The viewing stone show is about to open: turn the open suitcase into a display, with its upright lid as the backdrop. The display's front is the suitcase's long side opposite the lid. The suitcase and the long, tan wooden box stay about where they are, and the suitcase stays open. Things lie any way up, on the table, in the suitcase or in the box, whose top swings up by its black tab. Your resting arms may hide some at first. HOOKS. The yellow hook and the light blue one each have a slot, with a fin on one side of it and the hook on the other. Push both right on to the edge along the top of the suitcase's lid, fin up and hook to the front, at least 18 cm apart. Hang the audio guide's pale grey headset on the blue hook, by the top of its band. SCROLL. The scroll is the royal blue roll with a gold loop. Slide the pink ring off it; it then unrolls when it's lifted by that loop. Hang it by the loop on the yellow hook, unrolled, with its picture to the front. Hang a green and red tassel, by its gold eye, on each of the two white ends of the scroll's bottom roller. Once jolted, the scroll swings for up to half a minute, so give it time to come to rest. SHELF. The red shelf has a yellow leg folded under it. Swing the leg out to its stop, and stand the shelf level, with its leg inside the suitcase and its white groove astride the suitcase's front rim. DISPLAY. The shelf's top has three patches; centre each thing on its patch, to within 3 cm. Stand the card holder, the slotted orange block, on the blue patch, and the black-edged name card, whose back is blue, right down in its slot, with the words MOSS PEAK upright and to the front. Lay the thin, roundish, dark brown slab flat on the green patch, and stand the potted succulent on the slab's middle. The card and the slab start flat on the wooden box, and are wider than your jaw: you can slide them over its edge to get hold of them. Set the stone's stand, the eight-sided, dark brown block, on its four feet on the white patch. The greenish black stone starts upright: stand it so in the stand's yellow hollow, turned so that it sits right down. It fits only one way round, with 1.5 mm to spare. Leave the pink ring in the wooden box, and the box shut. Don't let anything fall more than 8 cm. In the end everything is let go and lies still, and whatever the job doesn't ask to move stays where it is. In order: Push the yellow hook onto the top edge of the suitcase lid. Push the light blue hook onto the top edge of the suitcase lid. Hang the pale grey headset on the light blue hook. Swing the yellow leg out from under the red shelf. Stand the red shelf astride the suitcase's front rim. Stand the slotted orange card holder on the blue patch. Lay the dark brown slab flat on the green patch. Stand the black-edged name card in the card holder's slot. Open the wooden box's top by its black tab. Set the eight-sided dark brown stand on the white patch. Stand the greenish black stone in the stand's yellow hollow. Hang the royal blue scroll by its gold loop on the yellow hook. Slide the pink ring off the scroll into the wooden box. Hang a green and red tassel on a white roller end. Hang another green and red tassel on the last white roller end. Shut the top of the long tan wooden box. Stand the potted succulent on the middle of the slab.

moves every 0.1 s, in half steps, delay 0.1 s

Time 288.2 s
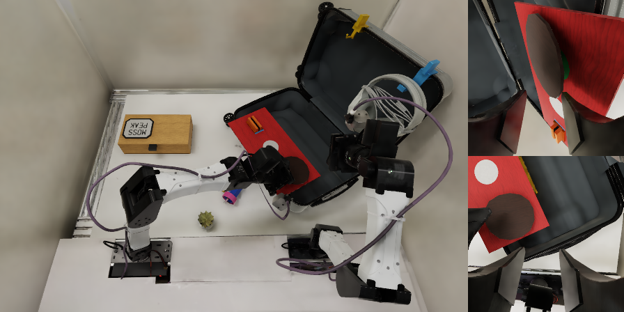C559 R578661346496572570600500506045 L544693354571565528440576476045

L471512482497502515500
L466500480499502510500
L460492474499502507500
L453484469498502505500
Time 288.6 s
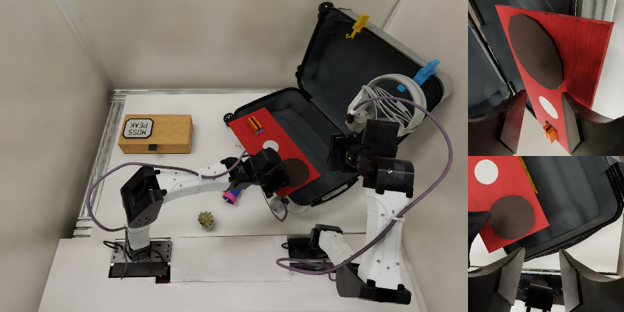C559 R578661346496572570600500506045 L541697353567569527435572475045

L452466472
L455460473
L454464476
L449458474
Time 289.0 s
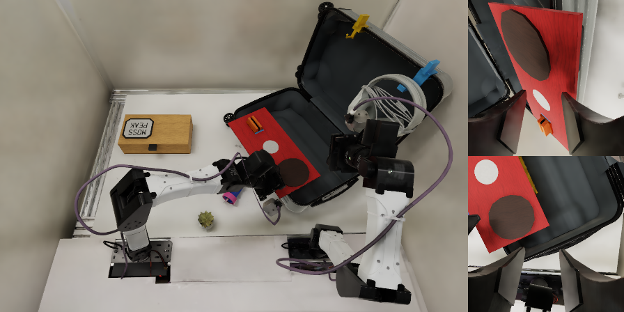C559 R578661346496572570600500506045 L536694350568569527436573475045

L440448472
L438434471
L433424471
L448446477
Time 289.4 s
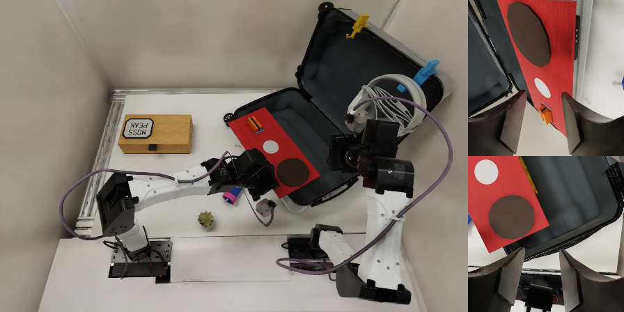C559 R578661346496572570600500506045 L529686348568568527437573476045

L463470484499502507500
L478486489499502507500
L484490493
L489486493
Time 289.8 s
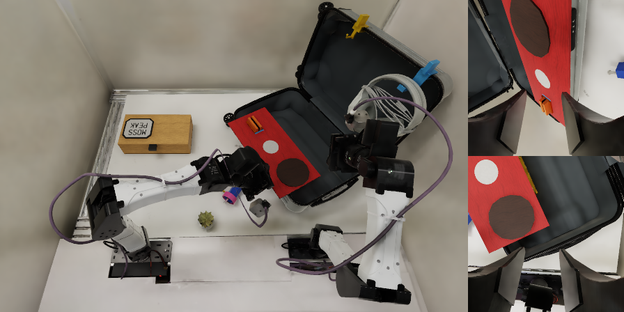C559 R578661346496572570600500506045 L526684346567569527435572476045

L490484494
L493482495
L496478498
L499480498
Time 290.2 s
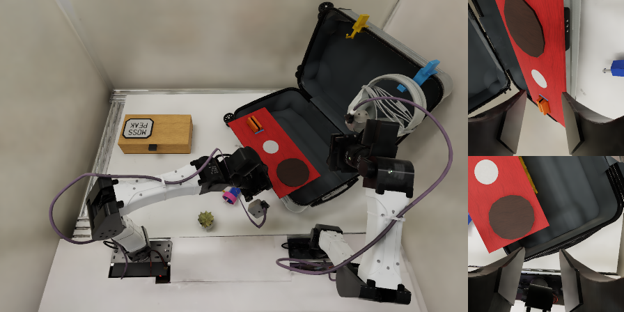C559 R578661346496572570600500506045 L525684346565571526433570475045

L499484498
L500494500
hold
hold
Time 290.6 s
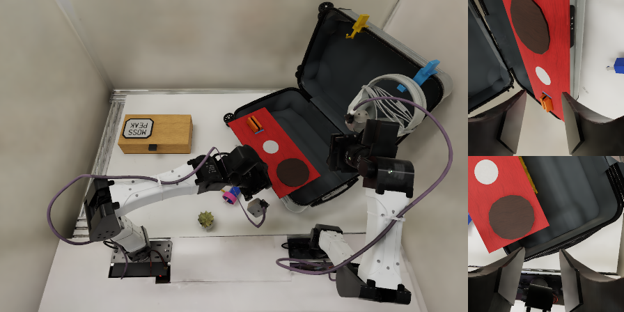C559 R578661346496572570600500506045 L525681346566570527434572476045

hold
L502504499
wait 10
L493506516496492500500
L483510530489484501500
L469514554482470501500
L455518574476460502500
L446522583471454502500
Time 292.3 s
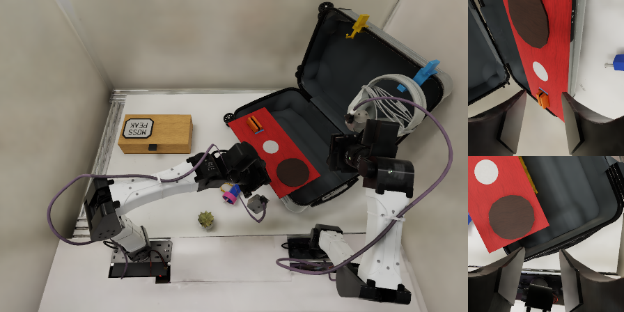C559 R578661346496572570600500506045 L521682351564570530438571467045

L442526581470452503500
L439528576469452502495
L437528572469452502495
L434528570468450500494
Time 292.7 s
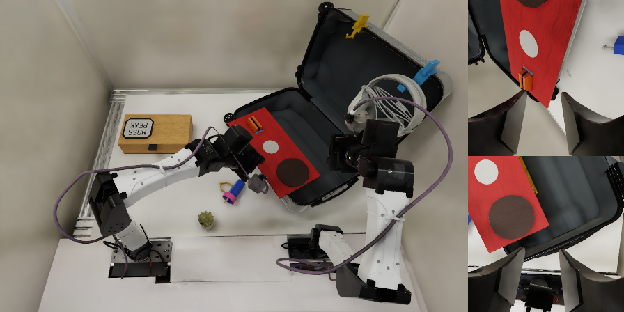C559 R578661346496572570600500506045 L513684365557574536448566446041

L433528568469450499500
L432528566469450497500
L431528564470450496500
L448522543476464498500
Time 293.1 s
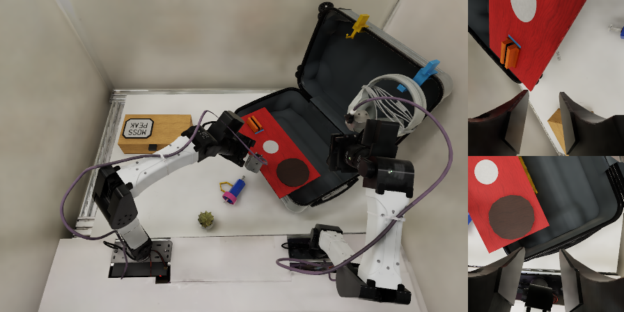C559 R578661346496572570600500506045 L503686376549577541465560428039

L447522541477464497500
L446520542476462495500
L455518535479468496500
L447520544478464494494
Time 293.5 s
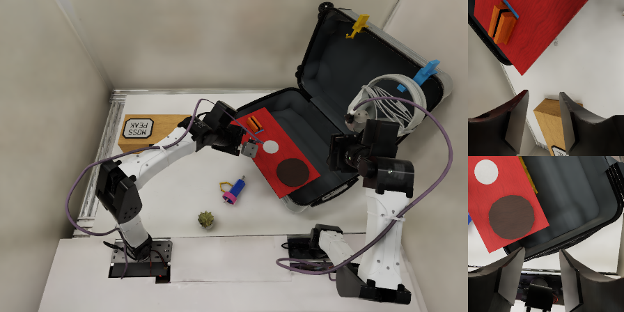C559 R578661346496572570600500506045 L496687384543579544480556419039

L441522542477462492494
L454520533481470495500
L447520539480466493500
L444520539479464491500
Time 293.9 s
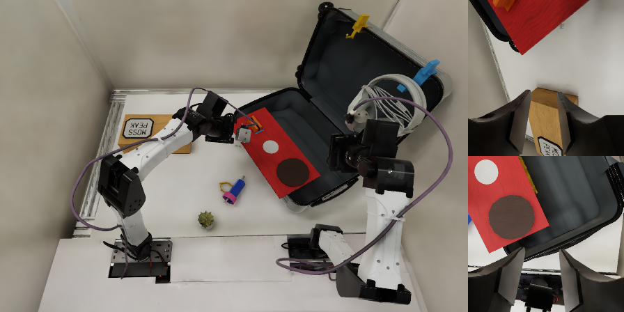C559 R578661346496572570600500506045 L488688390538580545494551414033

L456518532482470492500
L446518538481466490500
L441520538480464489500
L454518528481470490500
